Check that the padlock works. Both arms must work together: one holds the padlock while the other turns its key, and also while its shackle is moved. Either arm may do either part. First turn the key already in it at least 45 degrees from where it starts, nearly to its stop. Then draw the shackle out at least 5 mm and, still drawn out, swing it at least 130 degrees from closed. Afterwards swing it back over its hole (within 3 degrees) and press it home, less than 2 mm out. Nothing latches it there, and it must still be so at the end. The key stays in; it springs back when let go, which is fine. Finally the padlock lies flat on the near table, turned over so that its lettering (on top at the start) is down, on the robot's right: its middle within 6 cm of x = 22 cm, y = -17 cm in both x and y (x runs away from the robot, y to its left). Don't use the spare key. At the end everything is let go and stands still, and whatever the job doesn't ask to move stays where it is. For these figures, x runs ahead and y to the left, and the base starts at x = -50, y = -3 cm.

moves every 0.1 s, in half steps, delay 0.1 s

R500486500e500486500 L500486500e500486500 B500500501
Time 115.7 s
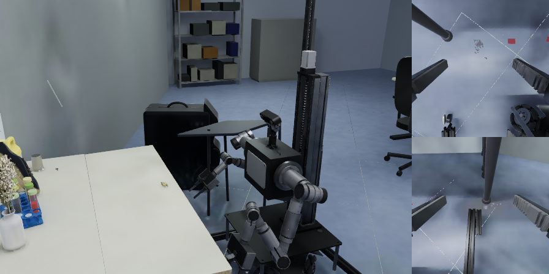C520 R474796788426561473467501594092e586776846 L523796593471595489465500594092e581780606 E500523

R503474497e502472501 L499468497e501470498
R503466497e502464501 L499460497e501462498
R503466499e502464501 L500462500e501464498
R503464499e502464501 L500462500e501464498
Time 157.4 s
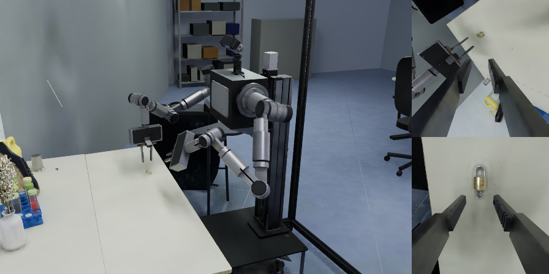C520 R421701702499600499412499452038e450657756 L451675650445551566480569430024e546671569 E500552

done
